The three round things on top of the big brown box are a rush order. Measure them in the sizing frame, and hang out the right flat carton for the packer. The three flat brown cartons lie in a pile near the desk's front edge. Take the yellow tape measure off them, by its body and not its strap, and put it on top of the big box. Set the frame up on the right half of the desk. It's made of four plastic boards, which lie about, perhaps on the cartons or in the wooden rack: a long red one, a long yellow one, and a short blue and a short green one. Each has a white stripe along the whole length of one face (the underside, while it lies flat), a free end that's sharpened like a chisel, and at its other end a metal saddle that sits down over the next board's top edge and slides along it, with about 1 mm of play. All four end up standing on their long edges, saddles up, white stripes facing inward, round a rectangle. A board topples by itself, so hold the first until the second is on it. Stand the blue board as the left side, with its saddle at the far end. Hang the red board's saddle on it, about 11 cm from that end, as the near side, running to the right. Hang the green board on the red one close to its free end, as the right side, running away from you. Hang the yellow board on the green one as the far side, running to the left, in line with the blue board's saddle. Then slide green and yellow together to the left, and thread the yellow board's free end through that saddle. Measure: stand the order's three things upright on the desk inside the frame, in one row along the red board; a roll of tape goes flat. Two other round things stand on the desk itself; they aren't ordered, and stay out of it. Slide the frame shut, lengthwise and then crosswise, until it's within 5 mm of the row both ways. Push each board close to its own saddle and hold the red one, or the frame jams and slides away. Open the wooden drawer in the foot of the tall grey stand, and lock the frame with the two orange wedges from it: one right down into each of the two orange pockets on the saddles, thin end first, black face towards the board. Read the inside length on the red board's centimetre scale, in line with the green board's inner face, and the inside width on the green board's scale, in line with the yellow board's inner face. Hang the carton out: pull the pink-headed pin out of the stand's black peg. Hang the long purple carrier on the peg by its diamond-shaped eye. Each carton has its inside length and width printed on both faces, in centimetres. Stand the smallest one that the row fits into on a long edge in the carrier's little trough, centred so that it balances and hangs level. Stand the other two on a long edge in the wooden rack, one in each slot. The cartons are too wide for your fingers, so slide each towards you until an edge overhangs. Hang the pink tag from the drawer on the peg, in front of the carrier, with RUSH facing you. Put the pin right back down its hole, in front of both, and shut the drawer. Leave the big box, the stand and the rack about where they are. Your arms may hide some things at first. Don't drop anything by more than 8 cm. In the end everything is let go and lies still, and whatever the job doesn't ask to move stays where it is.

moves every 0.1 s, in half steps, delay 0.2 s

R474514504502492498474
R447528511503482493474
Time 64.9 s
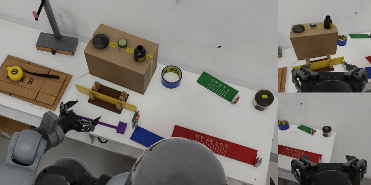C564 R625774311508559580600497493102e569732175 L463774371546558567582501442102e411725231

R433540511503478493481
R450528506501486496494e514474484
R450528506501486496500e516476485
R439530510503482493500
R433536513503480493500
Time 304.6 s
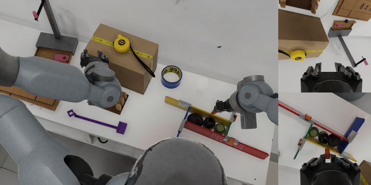C564 R578790374482595527402485488014e643678293 L461751416478556580404472493039e408654345

R520504499505488495490e496464501 L458492527509490494500
R522502500505488495490 L456494526507490495500
R524500500507480495490 L447490533511488494500e483508485
R534502496507480493490e500472490 L433490539515484493500e481512485
R524502498503488495490e492464501 L456494526510490496500
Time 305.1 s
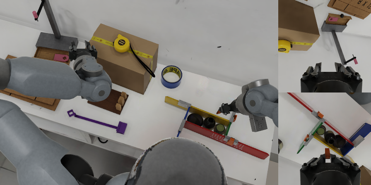C564 R583791374482593530405491471014e644674291 L449748424472549583404478481039e404655340

R522500500503486495490 L453498524509490494500
R527500504507480495490 L445494533513488494500
R535500502509480492490 L429498536513486494500
R524500500505490495490e492472501 L456498526508492497500e475530482
R518498501504488497490e489466506 L453502524507492495500e472538480
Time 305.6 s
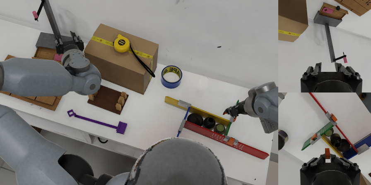C564 R589791374481593532411497454014e644669289 L436746432466541584406486469039e400659337

R522498500505480493490 L444500531511490494500
R533500503507478493490 L429504536513486494500
R520500501503486495490 L453504524508492497500e481536485
R521500503503488495490 L453504524508492497500e476544480
R517498503505482495490 L444504529511490494500
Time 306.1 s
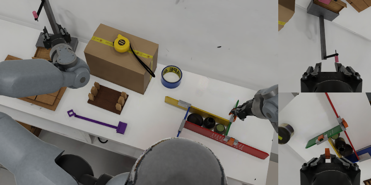C564 R594791374480592533419503441014e643664289 L423746439461535585408494460039e395666333

R519498503505482495490 L438504530511490494500
R516498501505486495490 L451502524508492497500
R516498501505480493490 L476502512
R516498501507470491490 L492502503e490524489
R515498504509464490490 Le488528486
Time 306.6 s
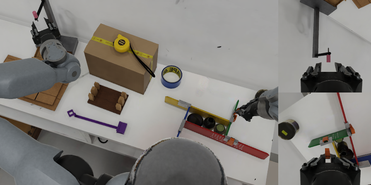C564 R598791374478592533430509429014e643662288 L412747445456531585411501454039e391672330

R512500502507464491490 L493506497
R509510503507468491490
R507518505507472491490
R504516499501484496490
R502516500
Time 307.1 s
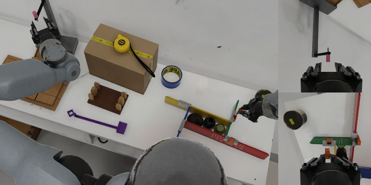C564 R600792374476592532457519412014e642659289 L412746446456530585411501454039e390675329

R503514504
R500516502 Le495514493
R503514504 Le495514493
R500512502
R503512504
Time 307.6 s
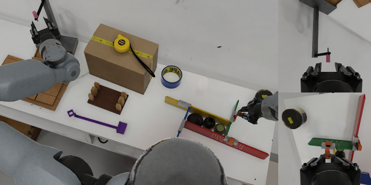C564 R600796374475592531461519410014e641661292 L412747446456531585411501454039e390676329

R501512504
R503508504
hold
hold
hold
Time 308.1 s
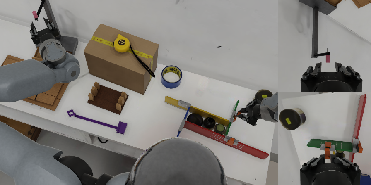C564 R600799374475592530461519410014e641663293 L412747446456531585411501454039e389677328

hold
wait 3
R498500498504500497490
R498502498506500497490
R494504491504500497490
R499502492504502497490
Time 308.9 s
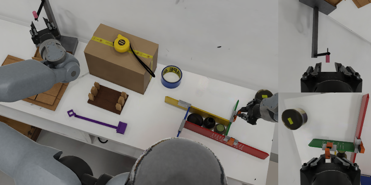C564 R600799374476592533461522411014e641663293 L411747446456531585411501454039e389677328

R497502492504500497490
R497502494505500495490
R499504496
R497504494
R500506498
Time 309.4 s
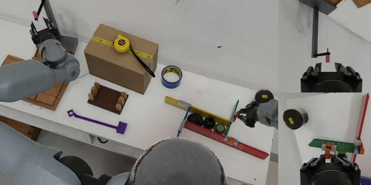C564 R600799374479591537461527412014e641663292 L411747446456531585411501454039e389677328

R500506498
R500504498
R500502498
hold
R499502496
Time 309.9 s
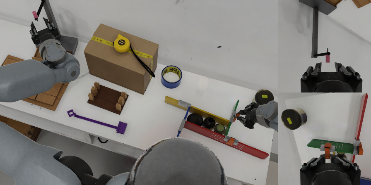C564 R600800373480591537461527412014e641663292 L411747446456531585411501454039e389677328

R500502498491500506490
R500502502481500509490
R506498513479500509490
R505498515479500509490
R507502515485502507490
R506504513490502504490
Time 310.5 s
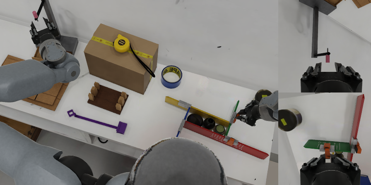C564 R600801373474593525460513409014e639664295 L411747446456531585411501454039e389677328

R501510506
R499512506
R498514502498500500490
R499512506496500503490
R501512506494500503490
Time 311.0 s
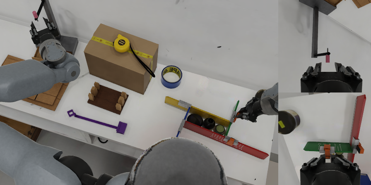C564 R601803374472594519460506409014e637666300 L411747446456531585411501454039e389677328

R501512506494500503490
R501512506
R501510506494500503490
R500508502
R502506502
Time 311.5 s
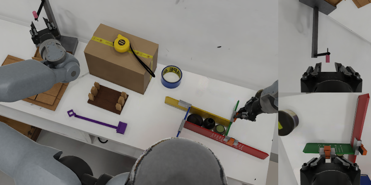C564 R601806375470594515460501408014e636669302 L411747446456531585411501454039e389677328

R499506496
R499508496
R501510494
R501510492
R501510494
